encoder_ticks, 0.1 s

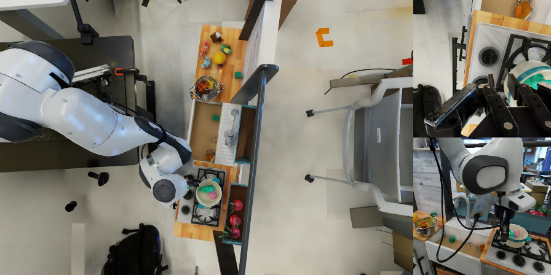R joints -8 53 -24 -100 38 155 33, 570 -357 128, 9 -10 -99, 100 4 9, 22. Camera 660 -190 1092, 0 4 -100, 100 -2 0
1960,2650,1777,905,2477,3810,2428,22

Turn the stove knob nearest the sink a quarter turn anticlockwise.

1957,2654,1781,908,2482,3814,2428,22
